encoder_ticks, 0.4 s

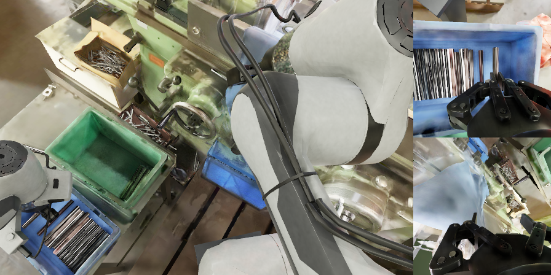R joints -4 -62 -8 -161 -2 127 -10, 350 -360 401, 48 2 -88, -1 100 2, 87. L joints -29 -11 -3 -171 18 150 0, 248 178 68, -2 22 -97, 77 63 12, 12. Camera 45 -143 848, 39 -18 -90, -21 -97 11
2004,1337,1961,218,2020,3495,1938,87,1718,1922,2014,106,2251,3759,2051,12

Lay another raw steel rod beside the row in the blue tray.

2004,1337,1961,218,2020,3495,1938,88,1747,2063,2017,138,2307,3847,2013,0
